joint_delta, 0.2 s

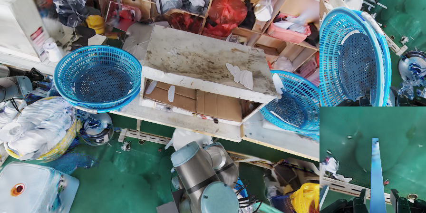R joints 7 47 66 -207 -59 -76, 296 -523 226, 52 1 -85, 9 99 6, 46. L joints 87 -38 79 -148 -128 -27, 786 234 958, 21 -63 -75, -23 72 -66, 36. Camera 62 -60 1703, 48 -29 -83, -33 -93 13

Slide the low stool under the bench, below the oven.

R501493511495500501459 L500500500500500500501
